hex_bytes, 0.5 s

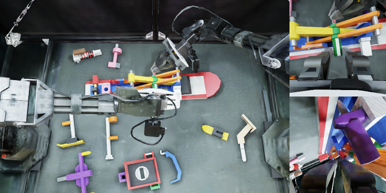R 4 774 387, -73 49 -47, 26 -44 -86, 0. L 7 761 297, 2 87 48, 100 1 -6, 19. Camera 849, -4 94 35, 100 4 0

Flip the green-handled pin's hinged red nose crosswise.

7A076A7518347E17EBFFF7E68137ED8027F87FBE25
